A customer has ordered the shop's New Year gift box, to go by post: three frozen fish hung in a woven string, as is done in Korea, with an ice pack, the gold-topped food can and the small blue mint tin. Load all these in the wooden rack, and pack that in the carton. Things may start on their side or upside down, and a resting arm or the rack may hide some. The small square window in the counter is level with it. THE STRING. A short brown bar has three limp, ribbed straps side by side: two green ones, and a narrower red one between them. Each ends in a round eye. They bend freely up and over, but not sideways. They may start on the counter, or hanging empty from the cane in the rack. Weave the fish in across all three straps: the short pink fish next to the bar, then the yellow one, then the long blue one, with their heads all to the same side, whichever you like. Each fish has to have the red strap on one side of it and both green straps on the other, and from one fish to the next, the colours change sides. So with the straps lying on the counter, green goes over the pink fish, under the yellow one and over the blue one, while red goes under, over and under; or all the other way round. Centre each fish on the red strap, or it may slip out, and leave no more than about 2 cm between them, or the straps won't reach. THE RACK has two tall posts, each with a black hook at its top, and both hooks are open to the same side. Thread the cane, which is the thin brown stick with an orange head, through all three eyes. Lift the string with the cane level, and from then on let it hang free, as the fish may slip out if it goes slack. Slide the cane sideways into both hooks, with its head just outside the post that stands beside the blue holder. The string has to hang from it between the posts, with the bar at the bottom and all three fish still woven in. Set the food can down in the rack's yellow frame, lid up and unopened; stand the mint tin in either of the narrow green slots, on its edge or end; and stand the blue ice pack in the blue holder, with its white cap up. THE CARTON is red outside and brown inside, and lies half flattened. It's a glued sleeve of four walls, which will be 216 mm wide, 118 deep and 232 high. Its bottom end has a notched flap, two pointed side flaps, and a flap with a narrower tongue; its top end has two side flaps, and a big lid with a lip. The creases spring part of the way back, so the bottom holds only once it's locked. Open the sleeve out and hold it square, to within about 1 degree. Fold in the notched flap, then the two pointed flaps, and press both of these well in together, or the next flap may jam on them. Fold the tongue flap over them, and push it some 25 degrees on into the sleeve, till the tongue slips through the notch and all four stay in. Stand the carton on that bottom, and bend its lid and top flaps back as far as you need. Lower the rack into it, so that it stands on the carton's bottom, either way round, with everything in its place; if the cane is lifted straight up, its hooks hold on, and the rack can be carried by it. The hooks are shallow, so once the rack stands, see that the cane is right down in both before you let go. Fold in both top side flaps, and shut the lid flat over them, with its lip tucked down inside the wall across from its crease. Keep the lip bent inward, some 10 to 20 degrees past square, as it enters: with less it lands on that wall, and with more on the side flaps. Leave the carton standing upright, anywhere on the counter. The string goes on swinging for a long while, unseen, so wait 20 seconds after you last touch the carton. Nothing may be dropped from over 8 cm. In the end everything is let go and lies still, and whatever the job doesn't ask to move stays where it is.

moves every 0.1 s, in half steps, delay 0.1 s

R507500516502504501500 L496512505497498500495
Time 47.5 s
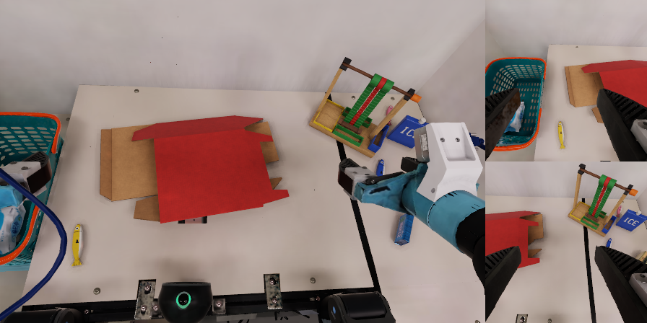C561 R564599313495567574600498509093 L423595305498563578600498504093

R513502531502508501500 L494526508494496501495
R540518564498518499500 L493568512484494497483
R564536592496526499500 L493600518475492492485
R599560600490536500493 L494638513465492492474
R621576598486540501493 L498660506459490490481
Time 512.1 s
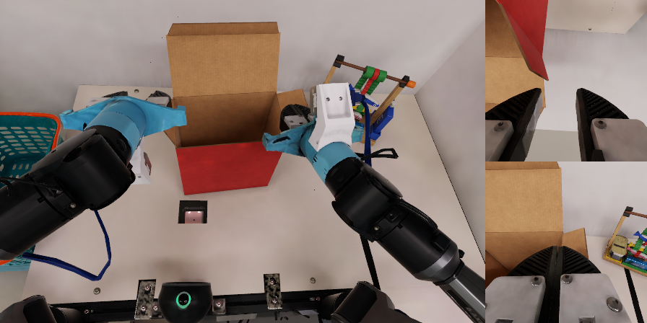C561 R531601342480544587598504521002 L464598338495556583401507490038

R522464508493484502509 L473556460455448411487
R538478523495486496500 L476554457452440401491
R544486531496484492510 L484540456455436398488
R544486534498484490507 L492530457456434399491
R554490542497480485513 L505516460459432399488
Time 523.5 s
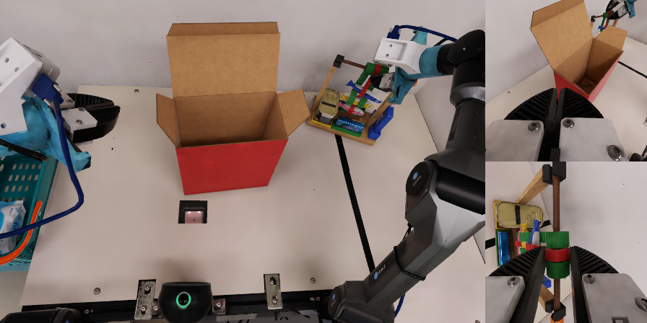C561 R593621393485577562523441578028 L458591325558551563574500432000

R502480504507500498490
R502480504507500498490
R502480504507500498490
R502480504506500499490
R502482504
R499482504
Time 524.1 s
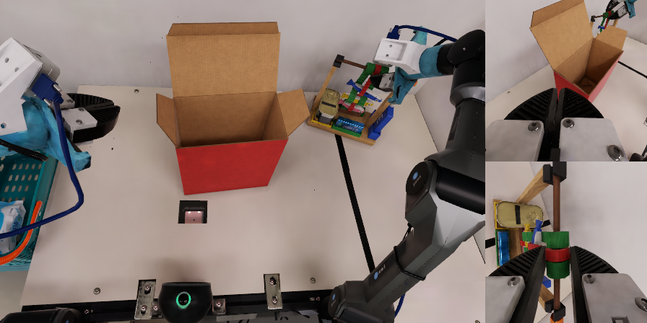C561 R593621393485577562523441578028 L458591325558551563574500432000

R499482504
R499482504
R499482504
R499482504
R500482503
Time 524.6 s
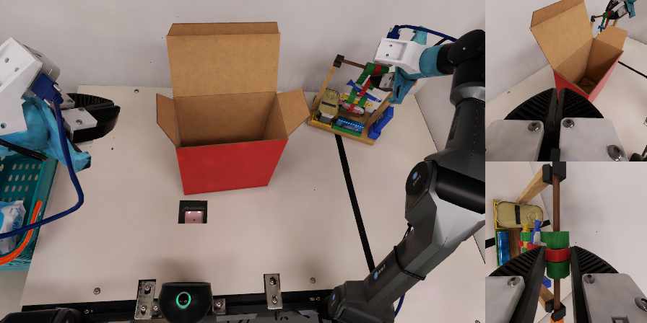C561 R593621393485577562523441578028 L458591325558551563574500432000

R499484502
R499484502
R497484503
R497484503
R499484502
R499484502
R499476502
R499470502
R499472502
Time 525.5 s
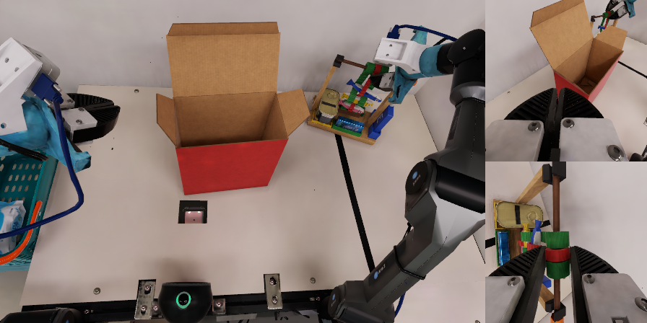C561 R593621393485577562523441578028 L458591325558551563574500432000

R500472503506502499490
R502476504506504499490
R502478504506504499490
R503478503506504499490
R503478503506504499490
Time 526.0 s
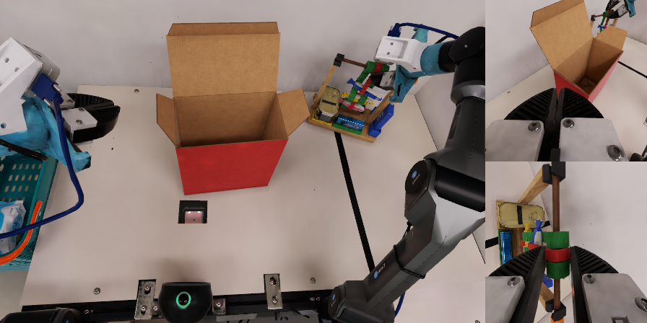C561 R593620393484577562522442578028 L458591325558551563574500432000

R503478503506504499490
R503478503506504499490
R503478503506502499490
R504478501506502499490
R502480501506502499490
R502482501
R502482501
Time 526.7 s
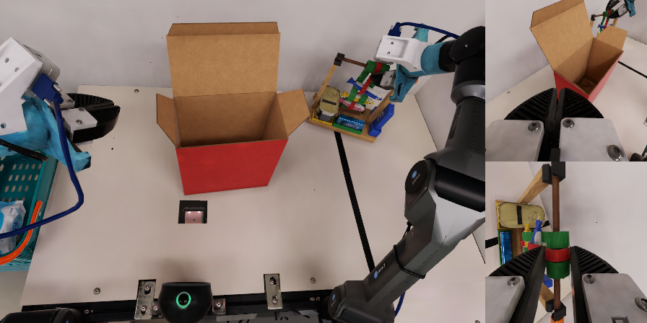C561 R593620393484577562523441578028 L458591325558551563574500432000

R502482501
R499482502
R499482502
R499482502
R502482501
R502484501
R502482501
R499482502
R499476502
R499470502
R500472500
R502482501
R502490501
R500492500
R502492501
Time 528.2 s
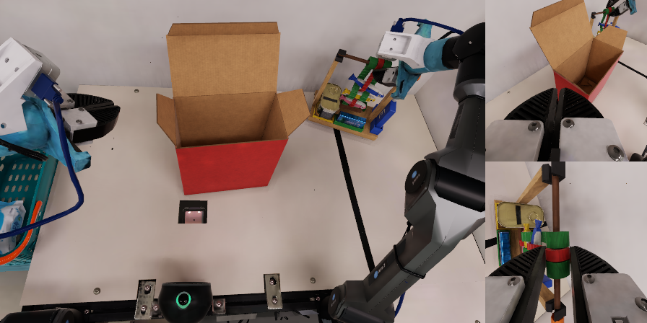C561 R593617394485576563523440577028 L458591325558551563574500432000

R503492500
R503492500
R502492501
R502492501
R500492500
R502492501
R502492501
R502492501
R502490501
R502488501
R502484501506502499490
R502482501507502498490
R503472500511504496490
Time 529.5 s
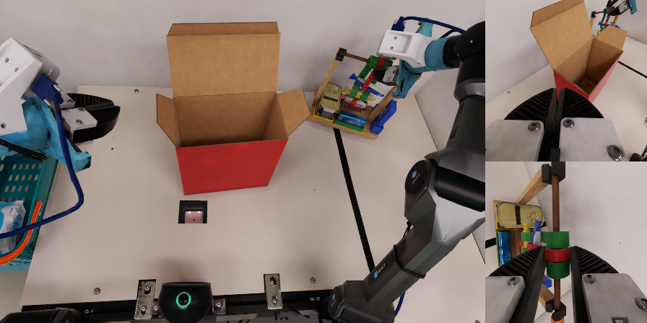C561 R593616394485576564523440577028 L458591325558551563574500432000

R503460497515504494490
R502442494521504494490
R502430491525504492490
R500418487526502490490
R497410485529502490490
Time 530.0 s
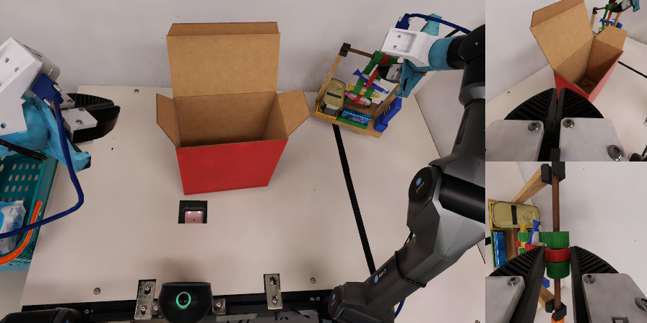C561 R593612392488572569523435572028 L458591325558551563574500432000

R495400478532502490490
R496392473532504490490
R494386469532504490490
R497382466533506488490
R497382463533506488490
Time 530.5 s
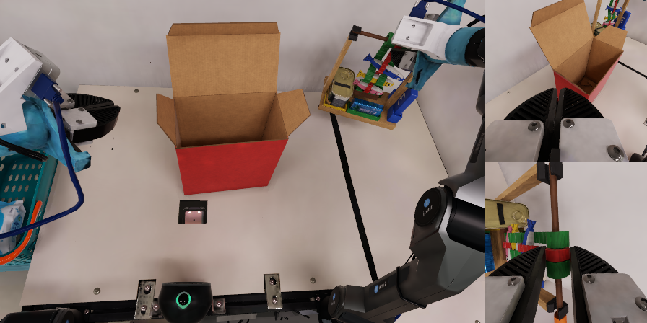C561 R592595387492561579519423561028 L458591325558551563574500432000

R497382463533506488490
R495382462531506487490
R495380459531506487490
R493380458531508487490
R491376454533508488490
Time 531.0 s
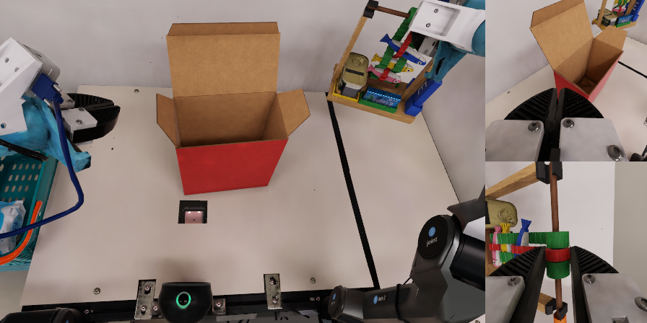C561 R589573378497546589514413546028 L458591325558551563574500432000

R484378450533506488490
R478380448533506488490
R469388446531504487490
R465394442530504489490
R458404442527502489490
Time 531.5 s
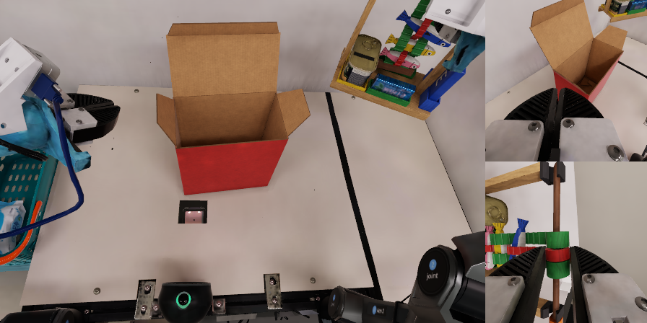C561 R583555367501533594508406533028 L458591325558551563574500432000

R449412442526500490490
R437428448525496492490
R430440453521494494490
R421456463518488497490
R416468472515486497490
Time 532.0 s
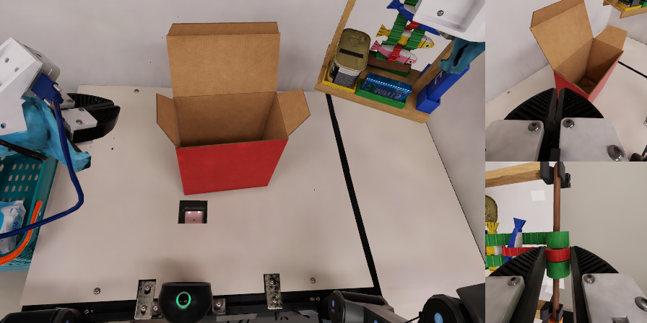C561 R567543355496523597502403523028 L458591325558551563574500432000

R409474479514482499490
R403474485513480500490
R401474491513480500490
R399474494514478501490
R396476500512478502490
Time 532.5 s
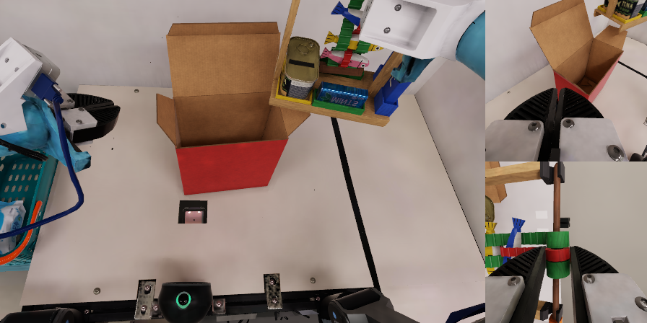C561 R544542348478522595499403522028 L458591325558551563574500432000

R393478507512478502490
R392484512509480502490
R395486511507482504490
R405488512507484504490
R415492512506486502490
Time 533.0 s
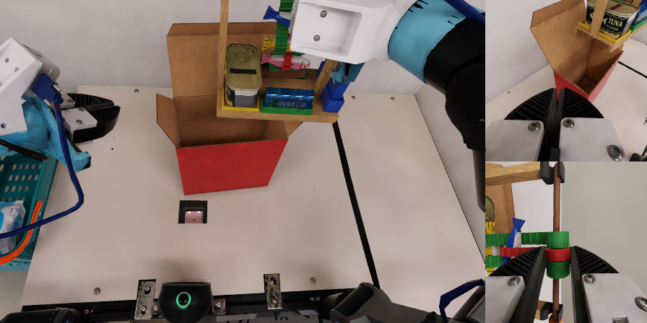C561 R520543345460523589497403524028 L458591325558551563574500432000

R429492514507490501490
R439492514507492501490
R454490514509496502490
R464486515509498502490
R476480514512500502490
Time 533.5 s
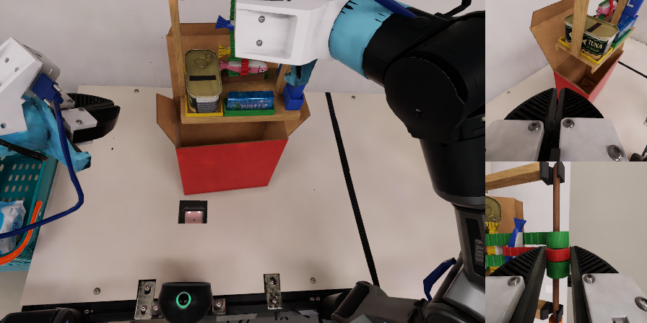C561 R506547345452527584495404528028 L458591325558551563574500432000

R484476513512500502490
R491474514513502503490
R499472514513504503490
R499474514513504503490
R500474513514504501490
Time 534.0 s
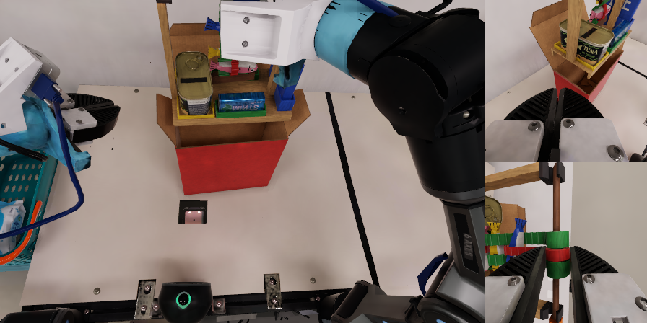C561 R502548345451528582494405529028 L458591325558551563574500432000

R501474514514504501490
R501474514514502501490
R501474514513502503490
R500474513514502501490
R500474513514502501490
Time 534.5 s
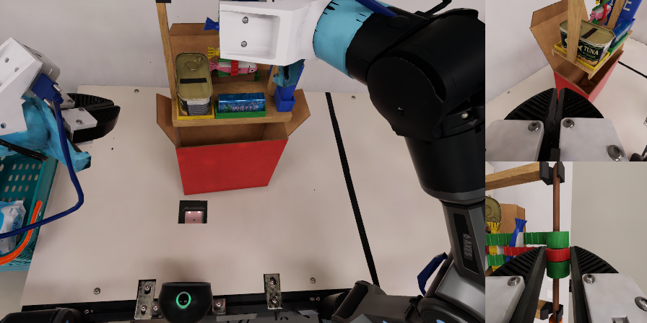C561 R502548345451528583494405529028 L458591325558551564574500432000

R500474513514502501490
R500474513514502501490
R500474513514502501490
R500474513514502501490
R500476513512502502490
R500484510507502501490
R499492507
R501494506
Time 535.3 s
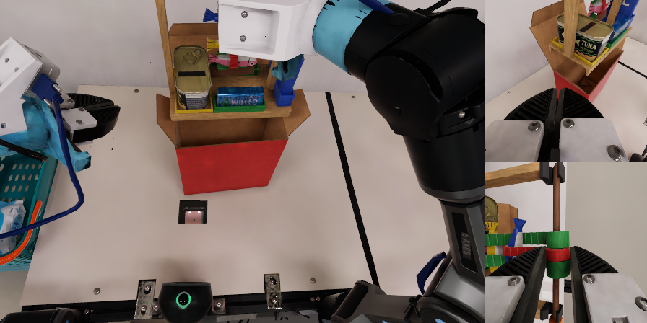C561 R502546346451524584495403525028 L458591325558551564574500432000

R502492504
R503492503
R504492501
R504492501
R504492501
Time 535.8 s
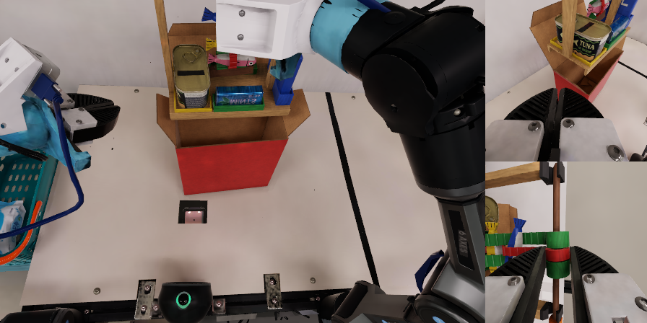C561 R501546346451525584495403525028 L458591325558551564574500432000

R504494501
R504494501
R504494501
R504494501
R504494501
R504494501
R504494501
R504494501
R504494501
R503494500
R503494500
R502494501
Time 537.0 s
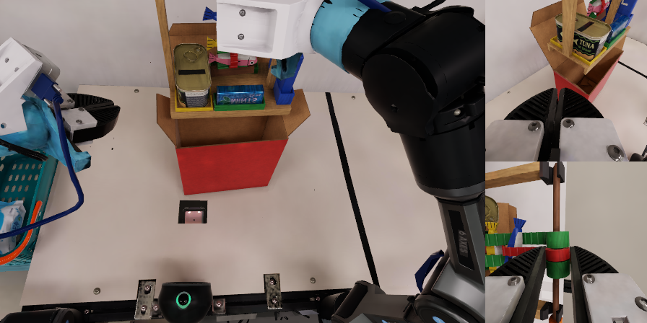C561 R502546347452524584495403525028 L458591325558551564574500432000

R500496500
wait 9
R501500498
R501502498
R503510497497498500490
R502518494
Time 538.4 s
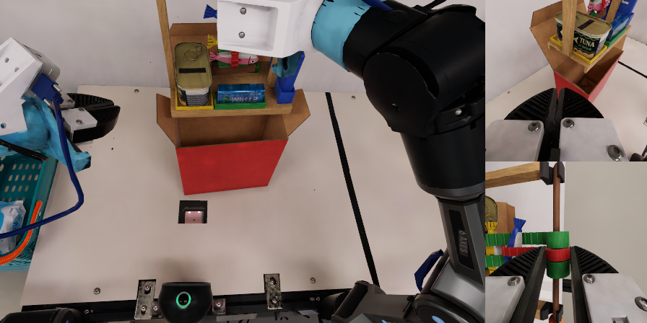C561 R502545347452524584495403524028 L458591325558551564574500432000

R502528491493498499490
R505530488490498500490
R506530489489498501490
R507532488487498503490
R508536491487498503490
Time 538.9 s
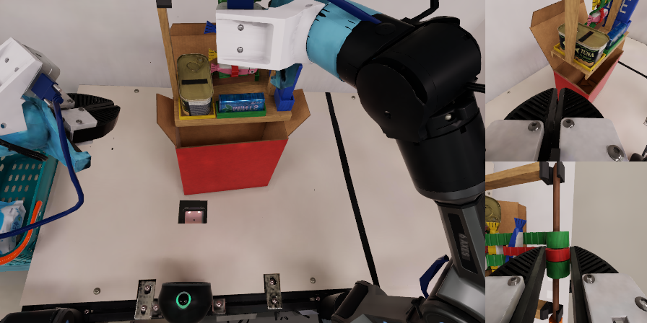C561 R502551346452529583492405529028 L458591325558551564574500432000

R505536491486498501490
R504530493489500501490
R504524493490500502490
R506518492493500502490
R506512492
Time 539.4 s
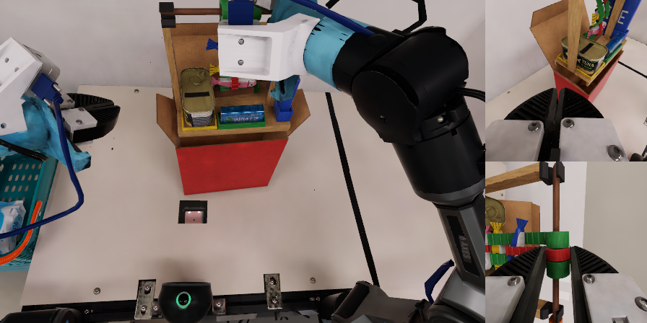C561 R502557346452535581491407535028 L458591325558551564574500432000

R506504492
R505500494
R504498493
R504498493
R504498493
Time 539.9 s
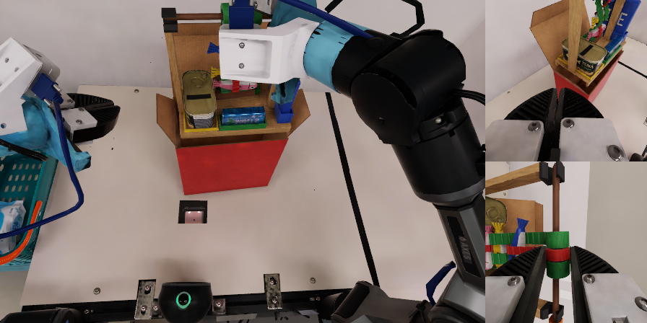C561 R503559346453536580491407536028 L458591325558551564574500432000

R504498493
R504498493
R504498493
R502498494
hold
hold
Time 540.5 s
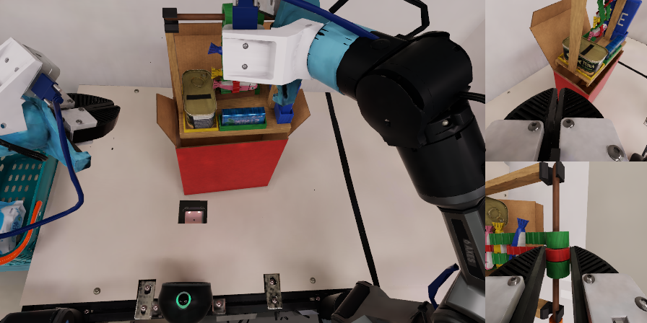C561 R503558345452536580492407536028 L458591325558551564574500432000

hold
hold
hold
hold
hold
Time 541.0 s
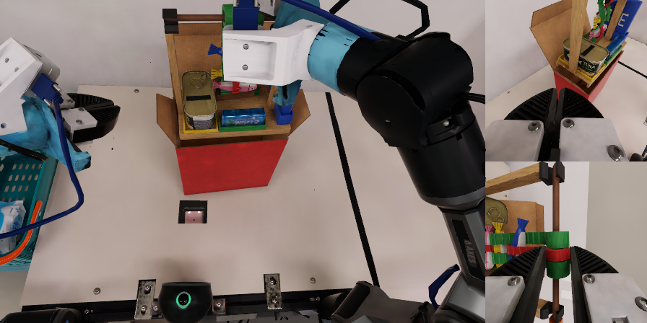C561 R503558345452536580492407537028 L458591325558551564574500432000

hold
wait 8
R500502500
hold
R496506499498500499490
R493506499
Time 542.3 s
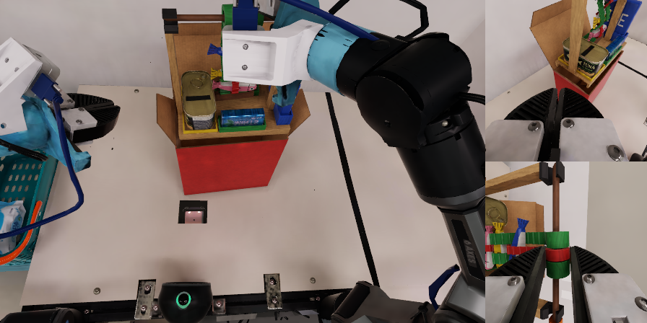C561 R503559345452536580492407537028 L458591325558551564574500432000

R493510499496500499490
R493516502
R493520502494500498490
R493524502494500498490
R493526502
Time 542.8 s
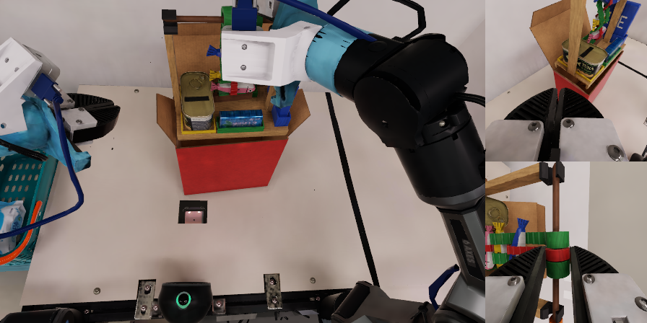C561 R503560345452537580493408538028 L458591325558551564574500432000

R493528502
R496522499496500499490
R498516499
R500508497498500499490
R501504496
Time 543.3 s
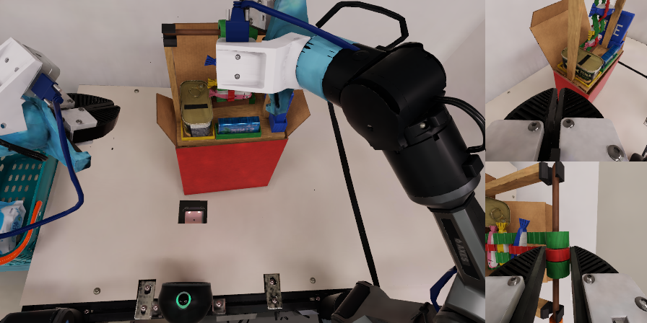C561 R502565346453540579492409541028 L458591325558551564574500432000

hold
hold
hold
hold
hold
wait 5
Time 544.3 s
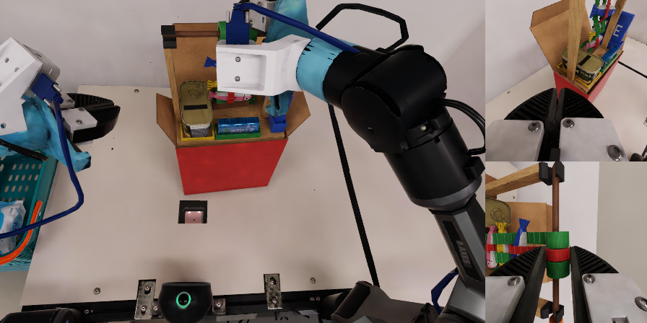C561 R502565345452540578492409541028 L458591325558551564574500432000

hold
R500504500
R500508500496500499490
R498510499
R498518499493500499490
R497524500490498500490
R496534499487498500490
R494542498483498499490
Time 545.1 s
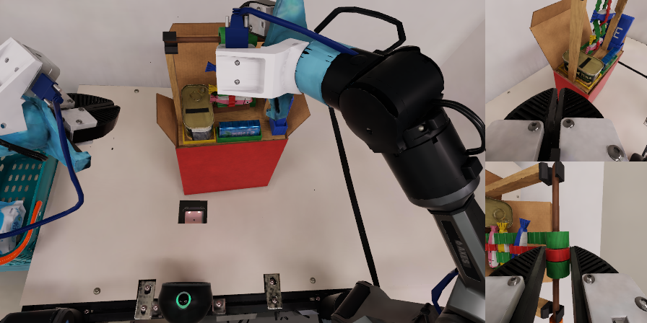C561 R502567345453543577492411544028 L458591325558551564574500432000

R496550499481498498490
R499554502480500496490
R497560503478500495490
R495564503478498495490
R495568503477498496490
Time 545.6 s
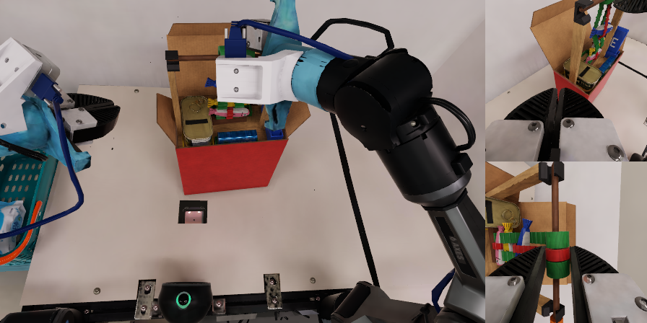C561 R503575344453551572491416554028 L458591325558551564574500432000

R493570505475498495490
R495568503475498495490
R493568502475498495490
R494568501475498495490
R494568501475498495490
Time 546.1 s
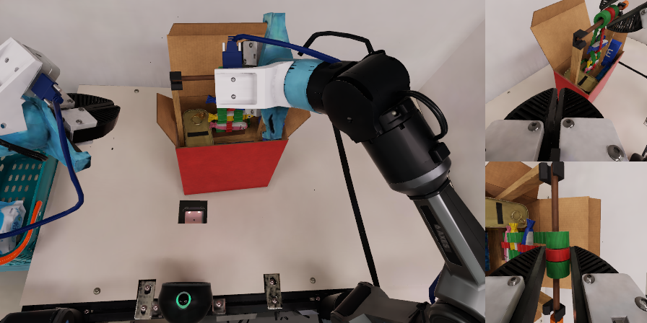C561 R503586344455561565489424564028 L458591325558551564574500432000

R494568501475498495490
R496570499474498494490
R494570498473498495490
R495570496473498495490
R495570496473496495490
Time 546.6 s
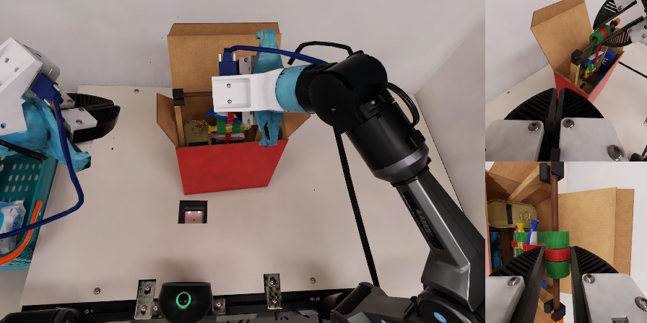C561 R503595345457569558488432572028 L458591325558551564574500432000

R495570496473496495490
R497570495473496495490
R496570492473498495490
R496566492475498495490
R496562492477498496490
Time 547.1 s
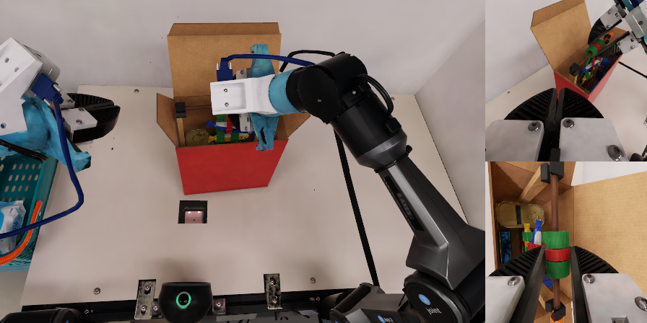C561 R503607345459578548486443581028 L458591325558551564574500432000

R499554492478496498490
R499550492480496496490
R498540490481496498490
R497536487484496497490
R499530486486498499490
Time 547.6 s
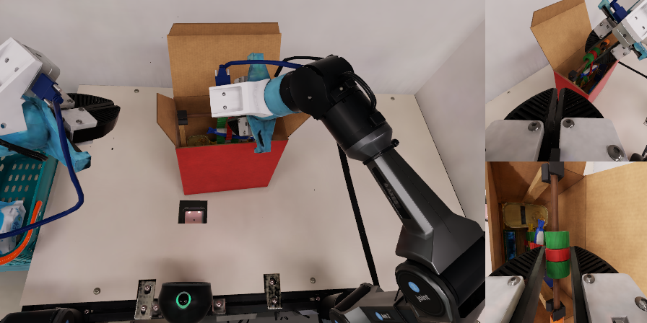C561 R503613346460581543485449585028 L458591325558551564574500432000

R499524486487498500490
R497522487487498500490
R497520487487498500490
R497520487487496500490
R497520487487496500490
R496518486490496500490
